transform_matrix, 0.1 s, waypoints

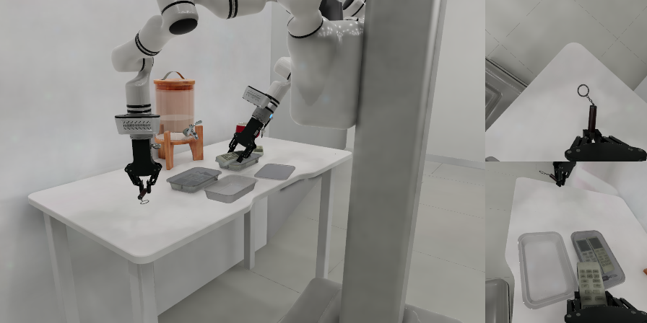R 289 33 94, 36 44 -82, 93 -22 28, 43. L 321 397 81, 0 0 -100, 79 61 0, 12. Camera -394 1014 425, 53 -80 -28, -83 -56 0
right matrix: 0.060 0.932 0.357 0.289 0.870 -0.224 0.439 0.033 0.489 0.284 -0.825 0.094; gripper: 0.043
left matrix: -0.608 0.794 -0.003 0.321 0.794 0.608 0.000 0.397 0.002 -0.003 -1.000 0.081; gripper: 0.012

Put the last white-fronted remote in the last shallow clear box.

right matrix: -0.157 0.939 0.306 0.262 0.866 -0.018 0.500 0.116 0.475 0.343 -0.810 0.080; gripper: 0.030
left matrix: -0.610 0.792 -0.003 0.321 0.792 0.610 0.000 0.397 0.002 -0.002 -1.000 0.081; gripper: 0.000
